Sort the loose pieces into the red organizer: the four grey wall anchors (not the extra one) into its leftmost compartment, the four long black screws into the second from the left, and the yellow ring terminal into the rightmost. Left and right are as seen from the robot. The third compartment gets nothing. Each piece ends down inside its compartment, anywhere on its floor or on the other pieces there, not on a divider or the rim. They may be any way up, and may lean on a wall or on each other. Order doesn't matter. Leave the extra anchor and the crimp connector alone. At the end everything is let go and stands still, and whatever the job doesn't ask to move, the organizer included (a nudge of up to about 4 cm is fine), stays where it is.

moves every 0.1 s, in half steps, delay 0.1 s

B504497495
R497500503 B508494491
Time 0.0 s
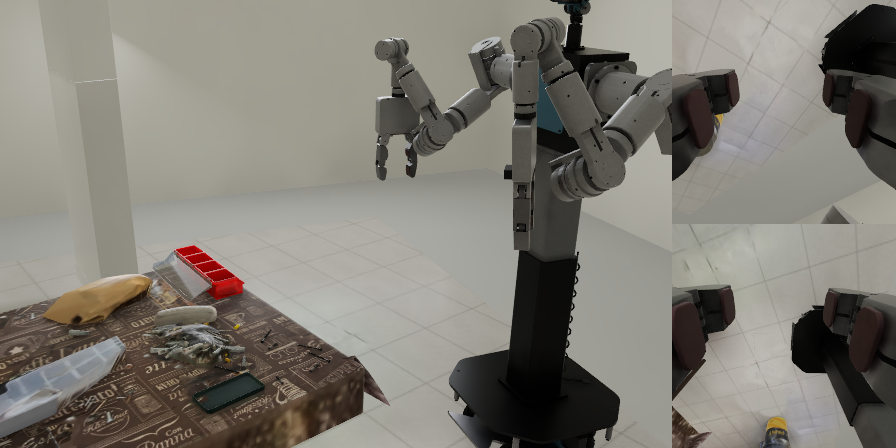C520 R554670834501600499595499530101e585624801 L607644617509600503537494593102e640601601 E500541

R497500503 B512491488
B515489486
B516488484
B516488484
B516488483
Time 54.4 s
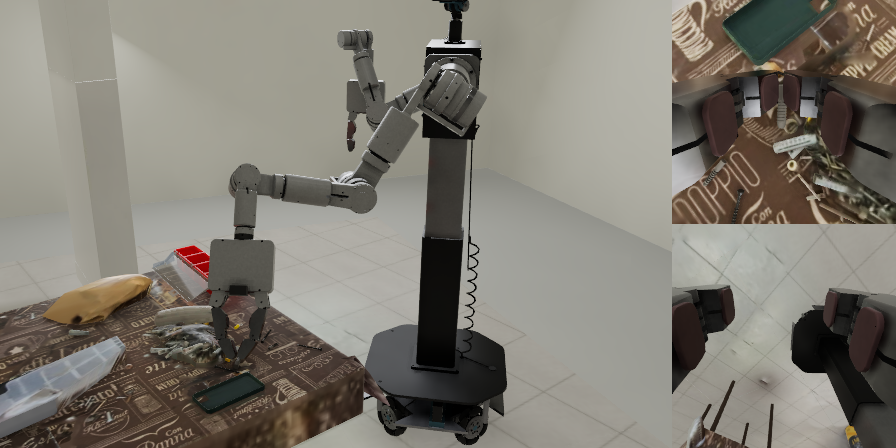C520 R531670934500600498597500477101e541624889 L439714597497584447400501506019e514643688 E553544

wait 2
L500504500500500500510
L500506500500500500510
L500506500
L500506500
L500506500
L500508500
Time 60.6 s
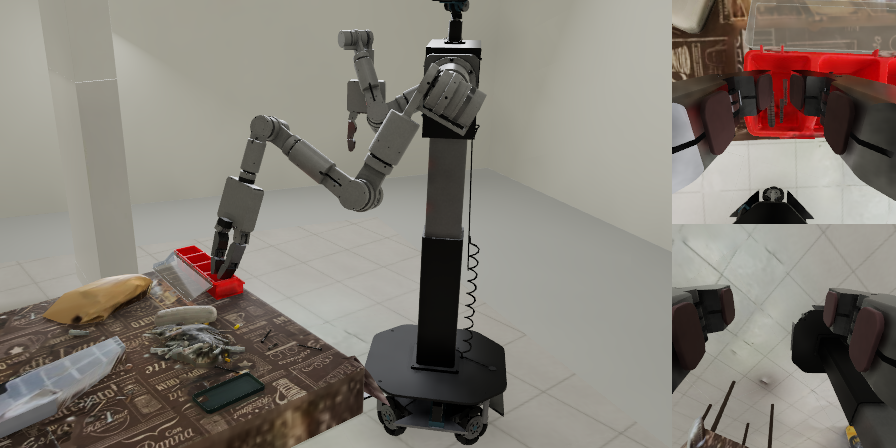C520 R532670934500600498597500477101e541624889 L414705698472594480444501583030e512644697 E553544

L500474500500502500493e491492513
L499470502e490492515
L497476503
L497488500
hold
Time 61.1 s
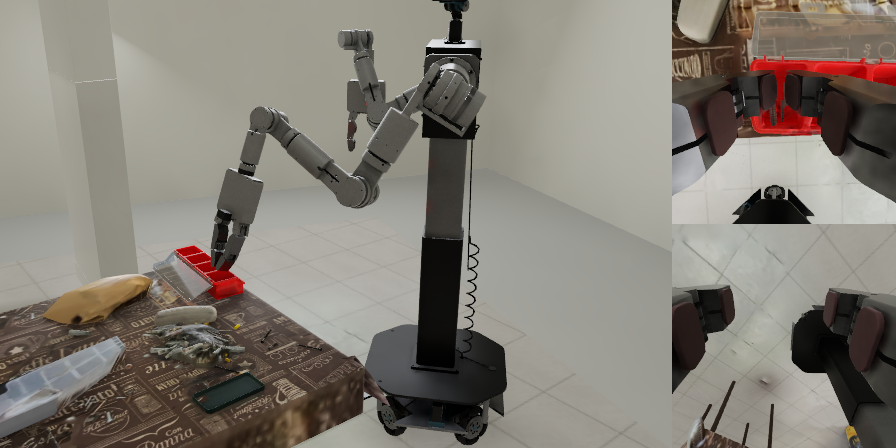C520 R532670934500600498597500477101e541624889 L414699697472594480445501583023e510643698 E553544

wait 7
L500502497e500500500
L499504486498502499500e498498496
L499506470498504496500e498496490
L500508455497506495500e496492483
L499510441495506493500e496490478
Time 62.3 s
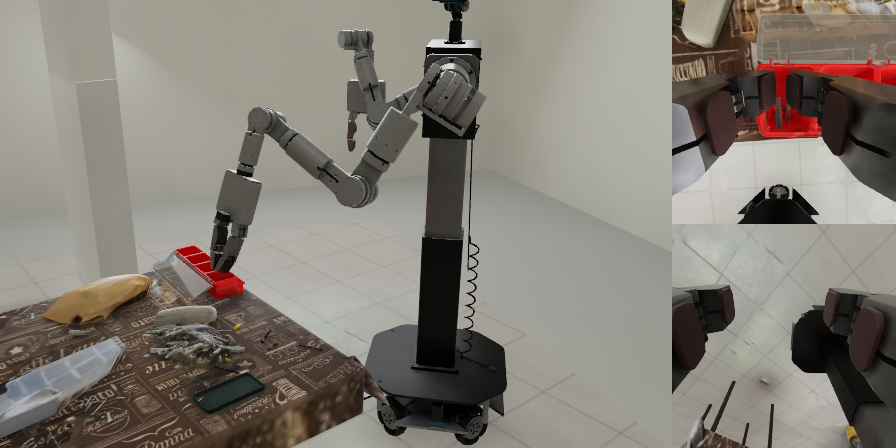C520 R532670934500600498597500477101e541624889 L414700694473594480447503585023e509642697 E553544

L499512428494508492500e493488475
L502512416494512489500e494486471
L505512406495512488500e492484467
L506512399496512489500e493482462
L510512392496514489500e496482459
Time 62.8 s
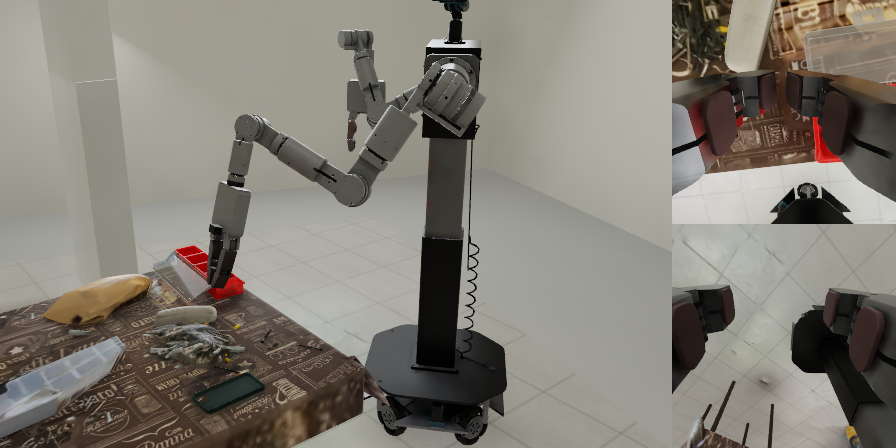C520 R532670934500600498597500477101e541624889 L415703673480595478457512590023e508639689 E553544

L515512388498516487500e497480458
L519510387499518489500e497476455
L522510387502518489500e498474453
L525508386504518490500e497470452
L528506389505518491500e498470453
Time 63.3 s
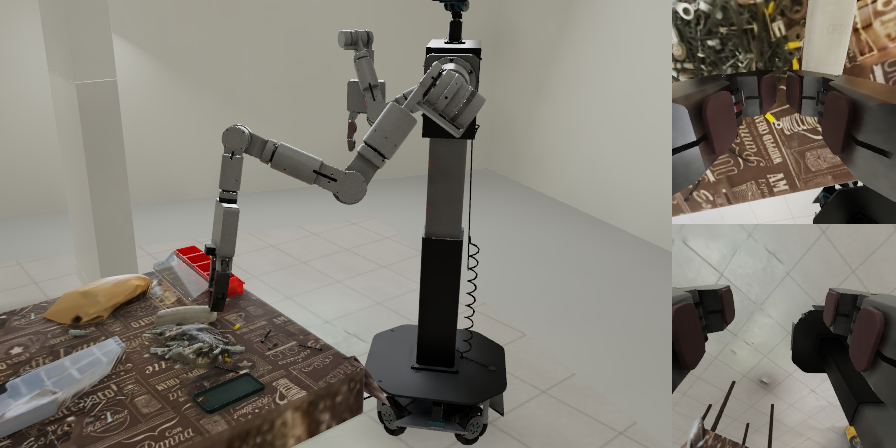C520 R532670934500600498597500477101e541624889 L419707644487597481476516596023e508633678 E553544

L531506394507518492500e501470453
L533504401508520497500e504470453
L532502409510520498500e505470454
L531502416510520501500e505466454
L529500422510522504500e507468456
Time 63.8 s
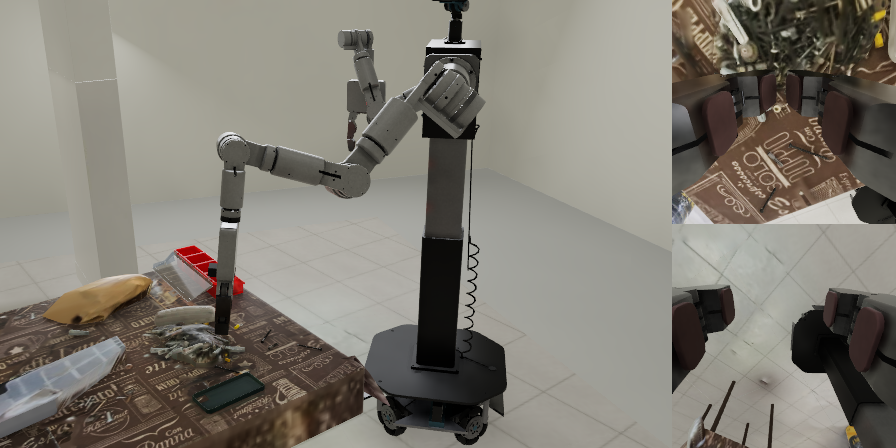C520 R532670934500600498597500477101e541624889 L427708621489599489494510599023e508626667 E553544

L527500430512520505500e509468457
L524496439512520508500e509466460
L521494446511520512500e512472462
L515494455509518514500e513474467
L512492460508518515500e512472468
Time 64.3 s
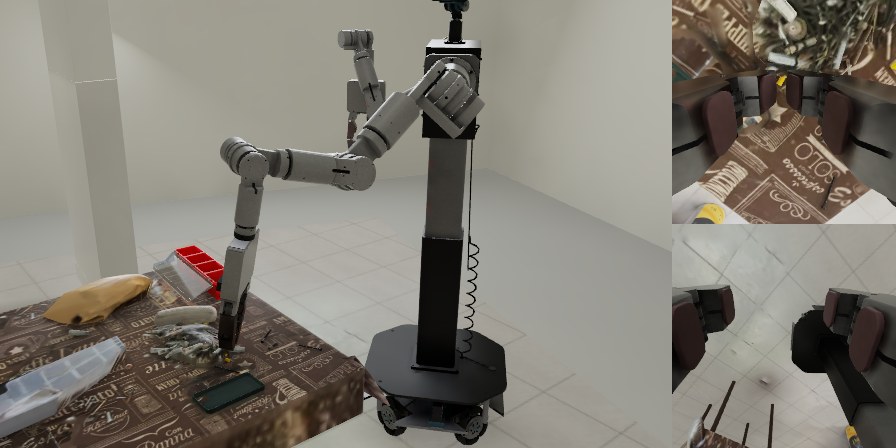C520 R532670934500600498597500477101e541624889 L433708604482598502516501599023e510618657 E553544

L509492465507518514500e512472468
L504490471507516514500e512472471
L503488476505516515500e511476475
L500488479504512514500e510482480
L498488485504510514500e510484482
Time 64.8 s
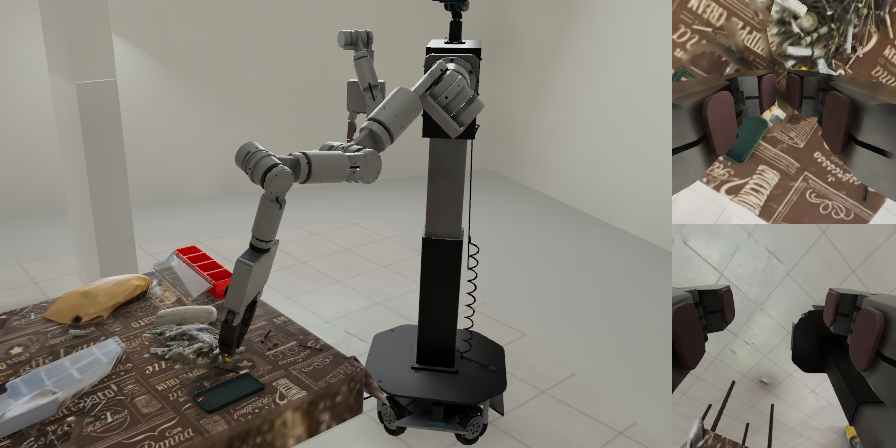C520 R532670934500600498597500477101e541624889 L435706595469594513534498594023e514610648 E553544

L498490487502510513500e509488487
L497492492502508510500e506490490
L497494495500504506500e504492493
L500496494500502503500e503498497
Le501500499
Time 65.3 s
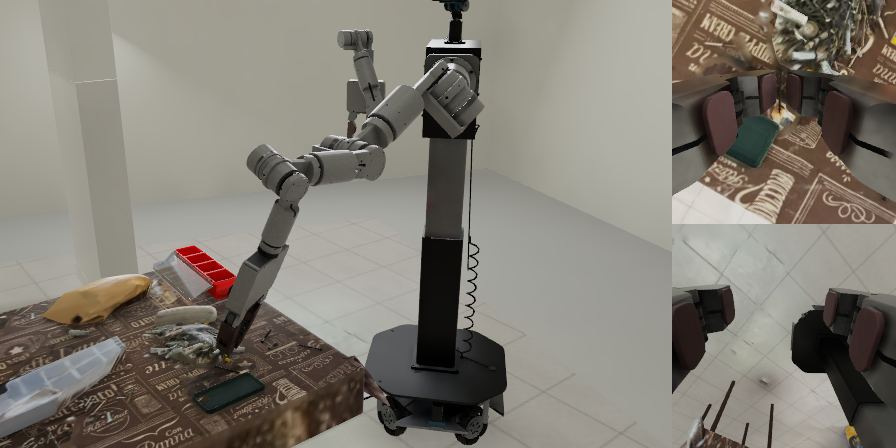C520 R532670934500600498597500477101e541624889 L435704593462591517540500592023e516607645 E553544

hold
hold
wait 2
L494524500e501500498
L489570501e501494496
L496580502e501490493
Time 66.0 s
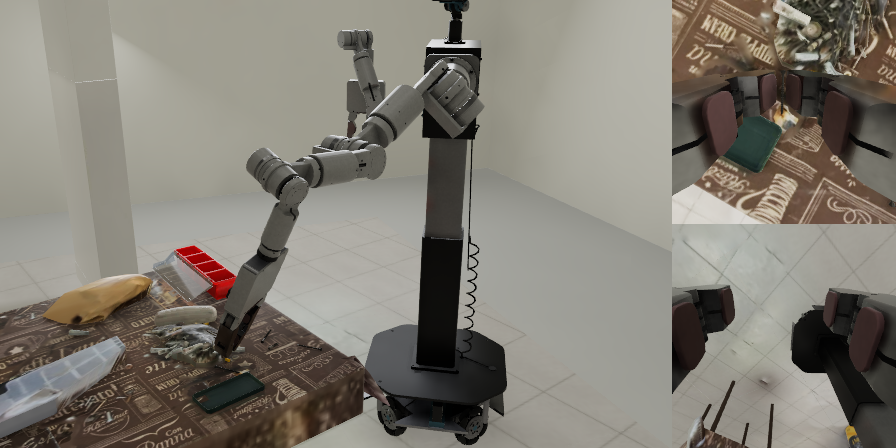C520 R532670934500600498597500477101e541624889 L433707593461591517541500591023e516606644 E553544

L507542501e500496497
L504508498
hold
hold
hold
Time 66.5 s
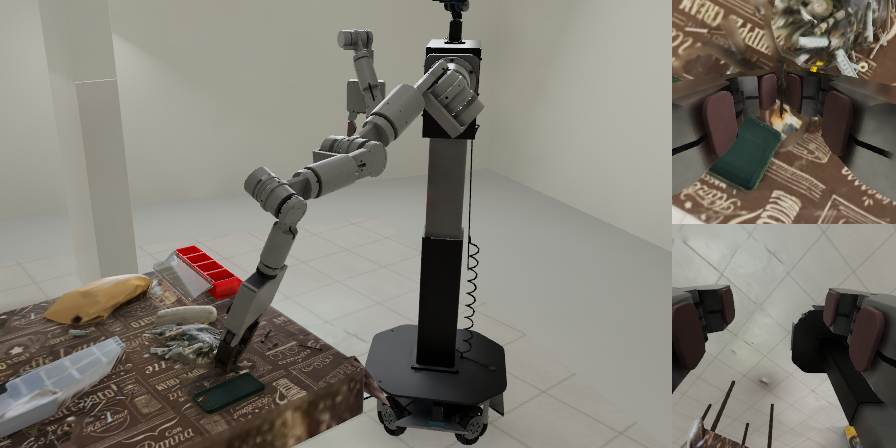C520 R532670934500600498597500477101e541624889 L433715593462591517541500591023e516605643 E553544

L500502500
L500504500
L500506500
L500506500
L500504500
L500504500e502508501
L500504500e502508501
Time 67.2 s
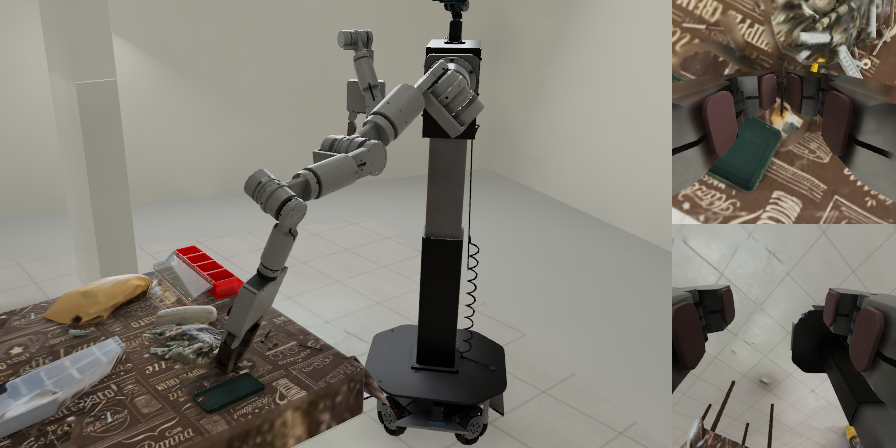C520 R532670934500600498597500477101e541624889 L433716593462591517541500591023e516604643 E553544

L503506500
L500506500
L500506500
hold
hold
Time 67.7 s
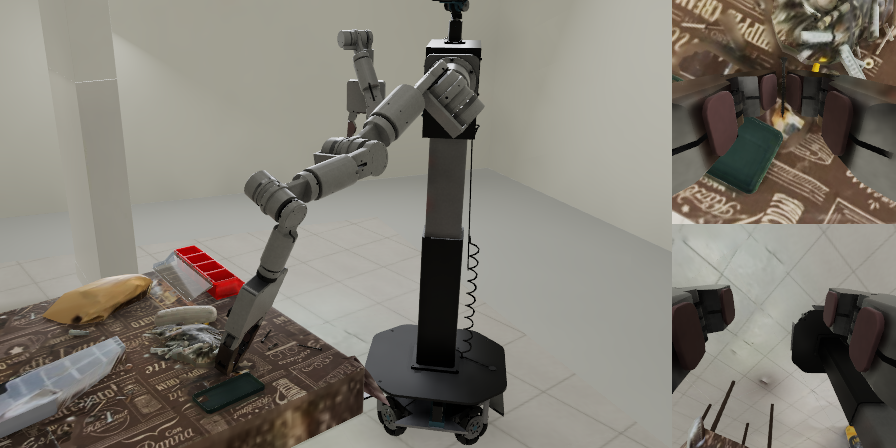C520 R532670934500600498597500477101e541624889 L433717593462591517541500591023e517604643 E553544

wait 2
L500500503
L502500504
L500502503499500502493
L502502501500500500493
L502504501e501498498
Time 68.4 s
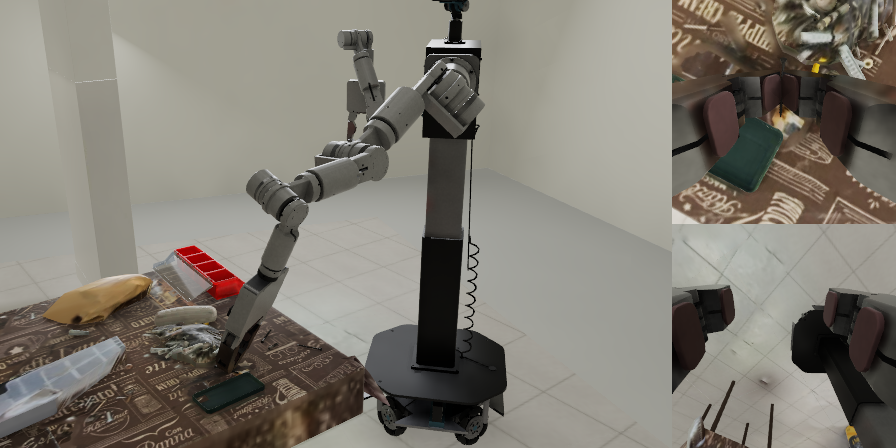C520 R532670934500600498597500477101e541624889 L433717593461591516541501591017e517608644 E553544

hold
L504504498
L499504502
hold
hold
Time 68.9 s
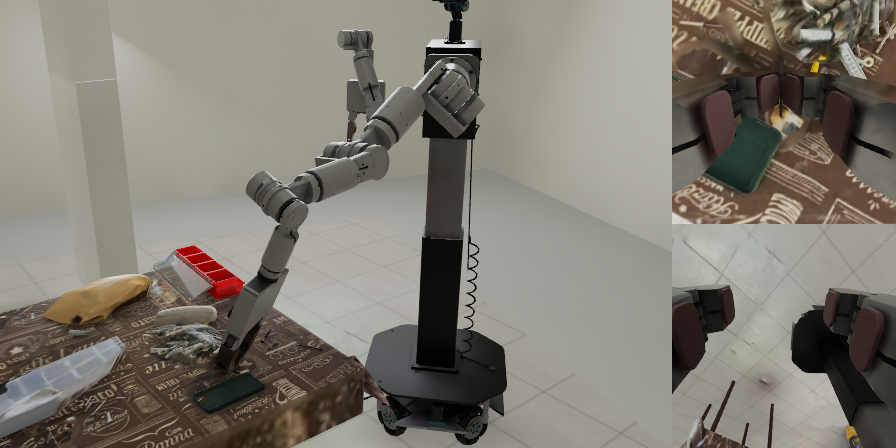C520 R532670934500600498597500477101e541624889 L433718593462591517541500591016e518607643 E553544

L502490504
L503478508
L503474508
L502474507
L500482506
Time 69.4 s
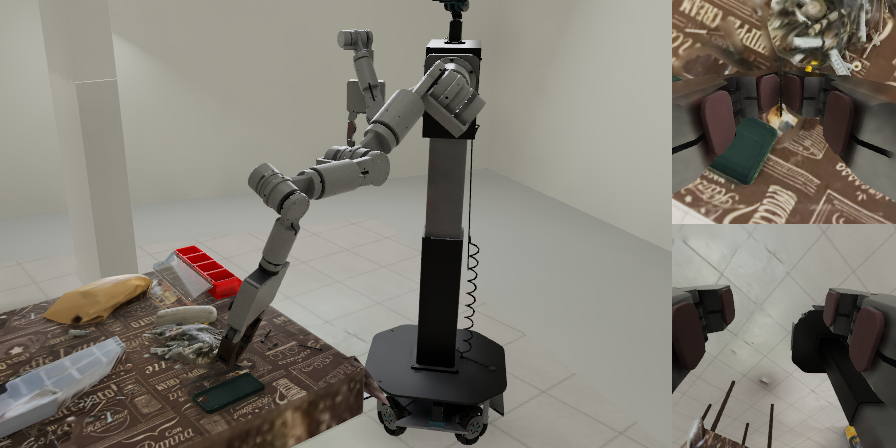C520 R532670934500600498597500477101e541624889 L434714594462591517541500591016e518611645 E553544

L499482507
L501478508
L499474510
L501474511
L499482507
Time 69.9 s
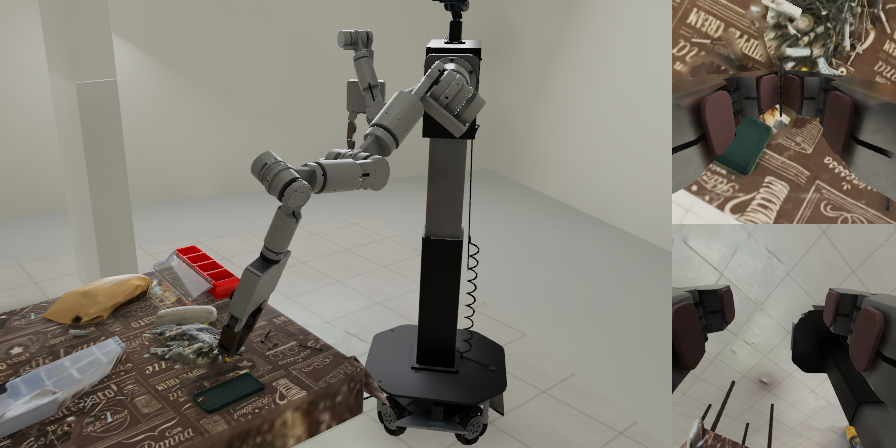C520 R532670934500600498597500477101e541624889 L435707596462591517541500591016e518614647 E553544

L497494503
Le492498506
L497500503e492498506
L493498505
hold
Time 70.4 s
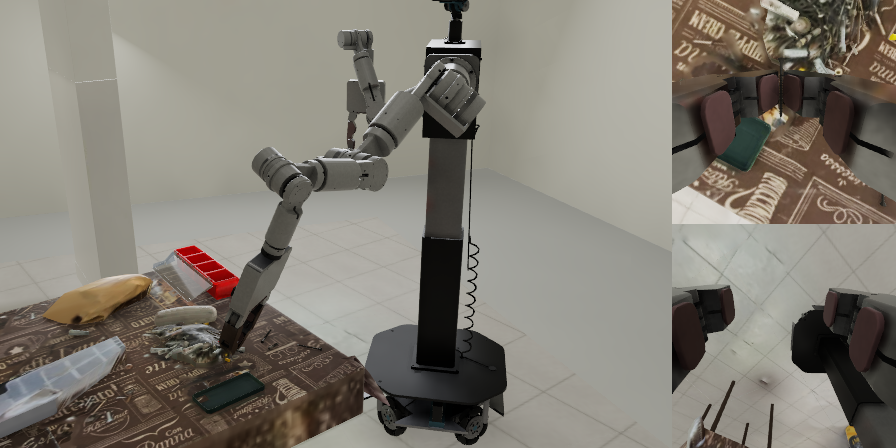C520 R532670934500600498597500477101e541624889 L435706596462591517541500591016e518615648 E553544

hold
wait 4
Le501504501
L499500501e500504503
L496500504500496497500e498504506
L495500506500492494500e496506507
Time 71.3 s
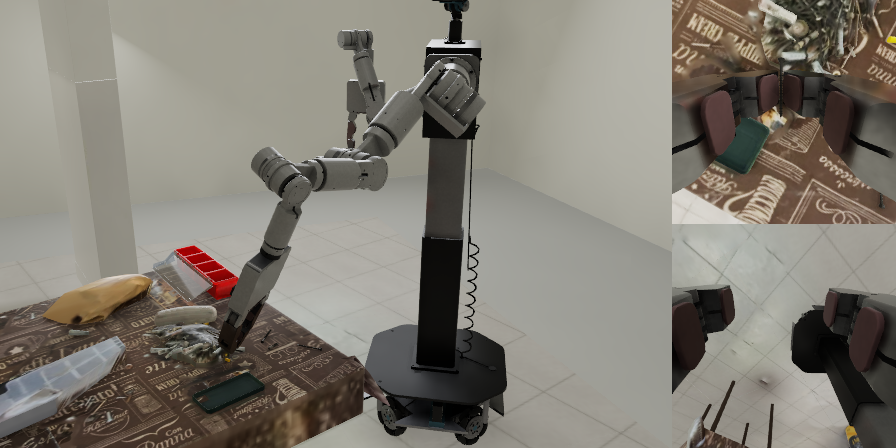C520 R531670934500600498597500477101e541624889 L435706597462591517540500592016e517615648 E553544

L495500509498492493500e495504506
L492498512499490492500e493504507
L487498515499488492500e492500506
L485498516498488490500e492502509
L483498522499486489500e489502509
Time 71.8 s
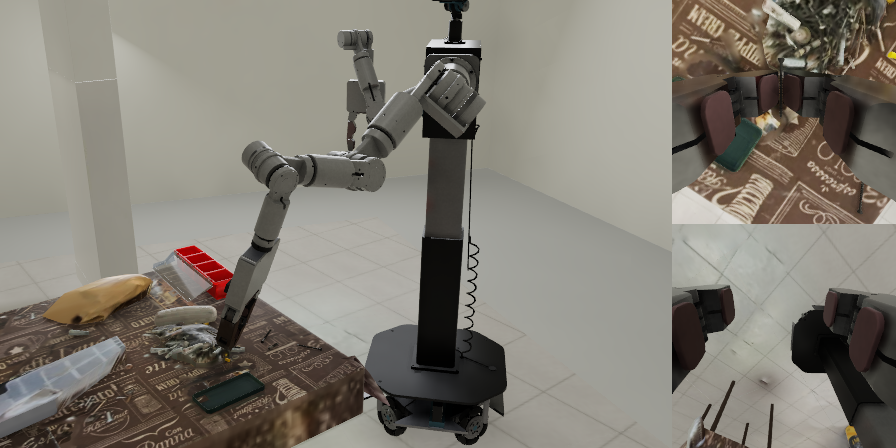C520 R531670934500600498597500477101e541624889 L433705599467594512530498595016e516616650 E553544

L480496525499484489500e488502511
L476494530496484489500e488506516
L474494536495484490500e487510518
L471494541495482490500e487510521
L467494546495482490500e486506519
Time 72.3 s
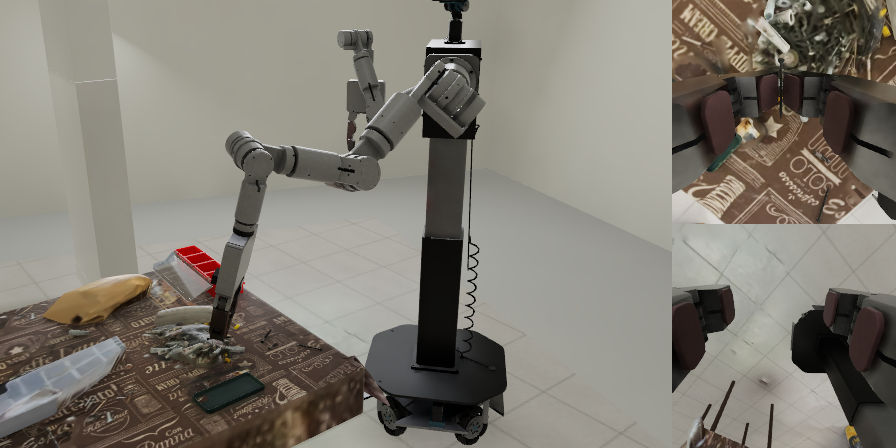C520 R531670934500600498597500477101e541624889 L427703607475597506514498599016e513617654 E553544

L465494552494482492500e484506521
L464492559493480493500e486510522
L462492568494480495500e484508524
L461494572494482498500e483506525
L461494578494482498500e483506525
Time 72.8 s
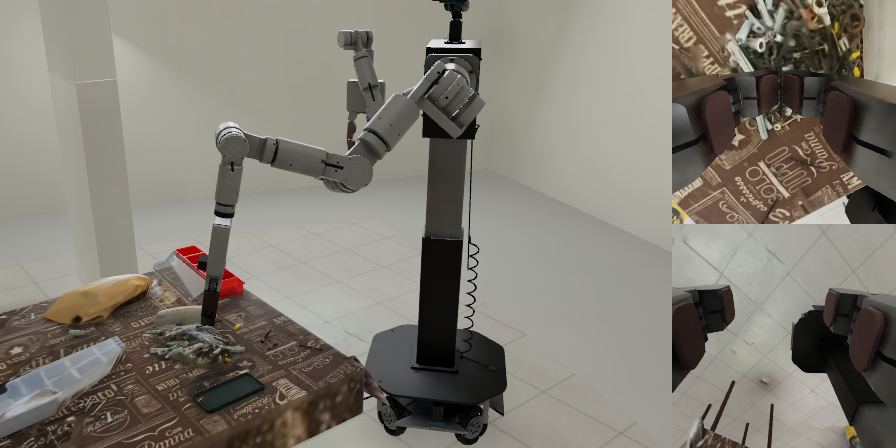C520 R531670934500600498597500477101e541624889 L417701622481598496493502600016e508618659 E553544

L461494586494482498500e482504527
L463494590493482499500e483506528
L463494596493482502500e483508528
L468496600495484503500e486508528
L472496604496484504500e486508528
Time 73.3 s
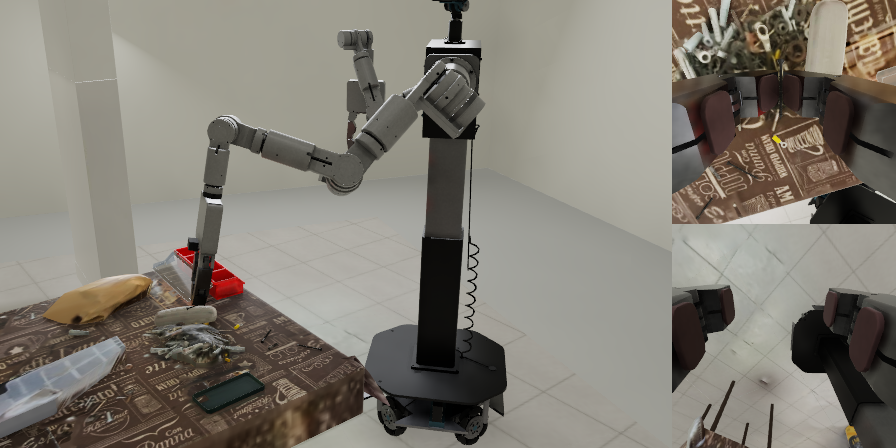C520 R531670934500600498597500477101e541624889 L408699644482598488475508596016e504619666 E553544

L477496608496486504500e485506529
L481498609498486506500e485506529
L485500607498486506500e488506529
L490502608499488507500e488504529
L494502607499490507500e489504528
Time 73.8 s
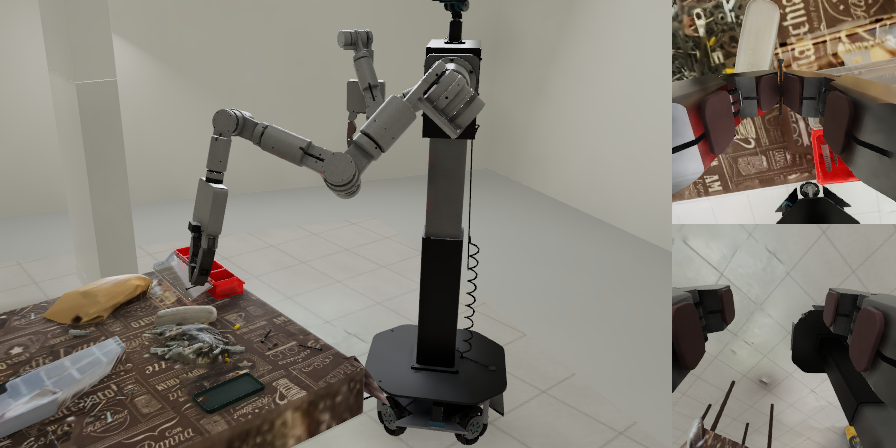C520 R532670934500600498597500477101e541624889 L403699669480596482461508592016e500621673 E553544

L499502601500490506500e489502528
L503502596500490506500e489502528
L504502592502490507500e490504526
L508502585502492507500e493504523
L512502577500494506500e493502520
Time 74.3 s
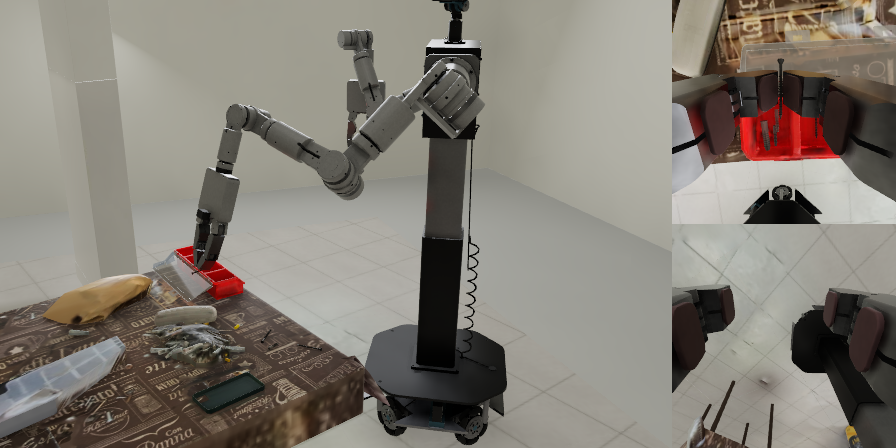C520 R532670934500600498597500477101e541624889 L402698697475595480449504586016e497621680 E553544

L513504570502494504500e493502520
L511504560502496504500e494502519
L510504552502496504500e495502514
L510504540e497500513
L507502528e498500509
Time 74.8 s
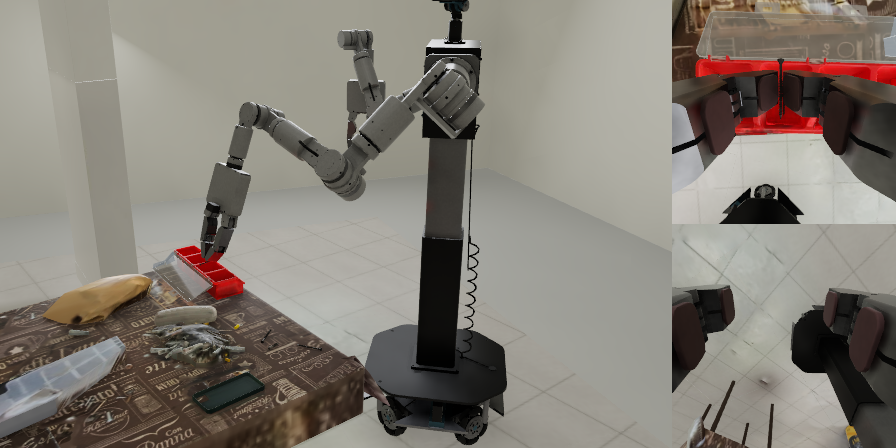C520 R532670934500600498597500477101e541624889 L405699712472594480445501583016e496622684 E553544

L504502517502498501500e499500504
L503502508e502502501
L503502503
hold
hold
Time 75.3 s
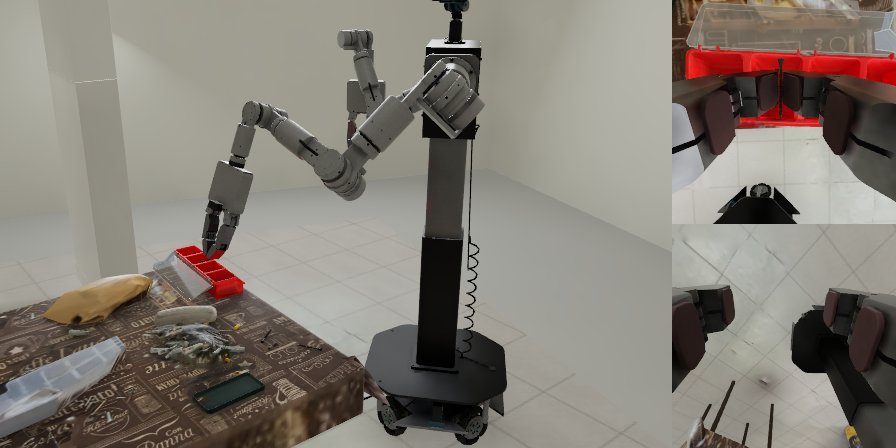C520 R532670934500600498597500477101e541624889 L405698715471594481444500583016e496622686 E553544

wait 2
L504514501
L504526501
L506528500
L506526500
L504524498
L504522498
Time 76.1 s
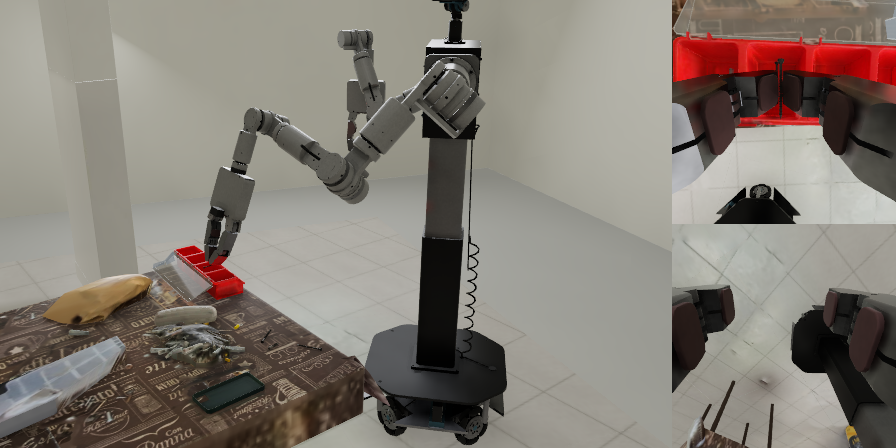C520 R532670934500600498597500477101e541624889 L406704716471594481444500583016e497625685 E553544

L504520501
L503514500
L501508498
L501502498500500500508
L502498501500500500508
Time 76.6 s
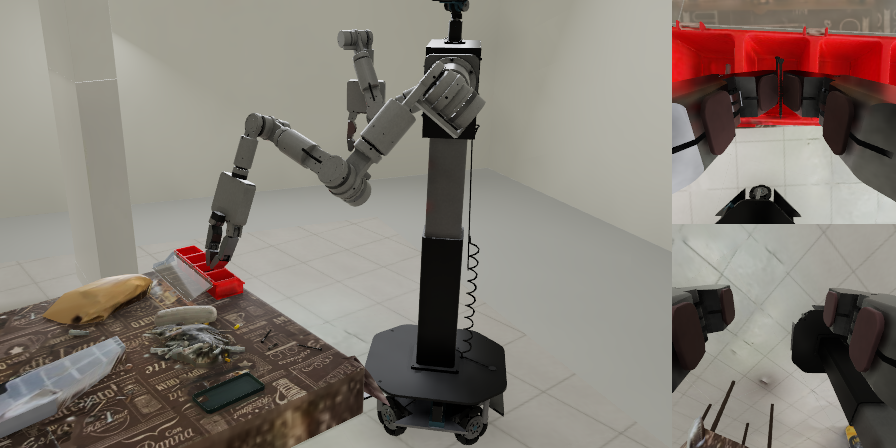C520 R532670934500600498597500477101e541624889 L407707716471594481444500583018e498626685 E553544

L500488500
L500476500
L499470502
L499470502
L499478502
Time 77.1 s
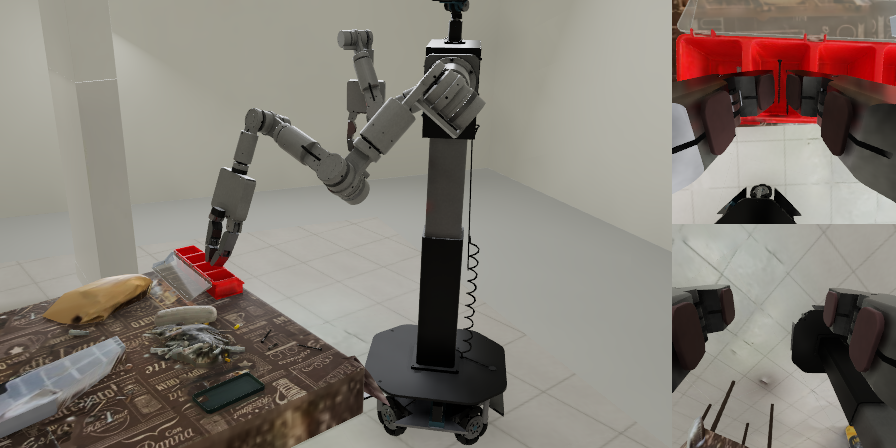C520 R532670934500600498597500477101e541624889 L407703716471594481444500583024e497625685 E553544

L499490502
hold
hold
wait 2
L499500486500494500500e498498499
L498498448500478500500e502500494
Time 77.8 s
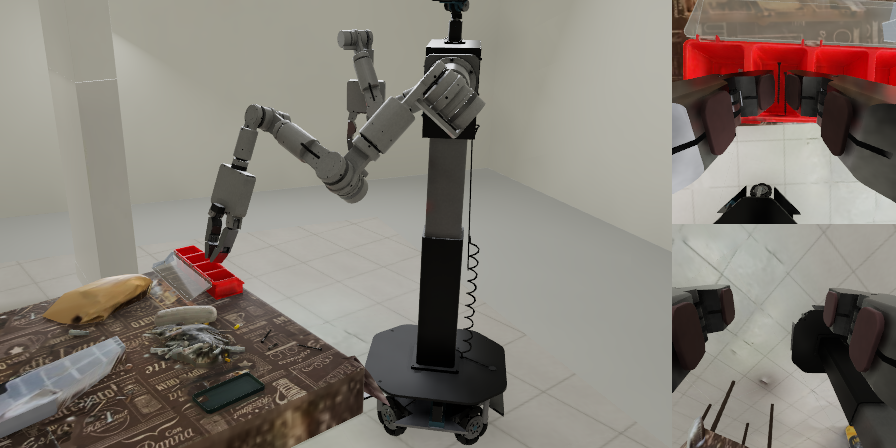C520 R532670934500600498597500477101e541624889 L407701716471594480443500582024e497624685 E553544

L499494395502456501500e506502487
L507494349503436503500e511506478
L528498314503420503500e515508473
L554502295503408503500e519508469
L585508287503398503500e521510467
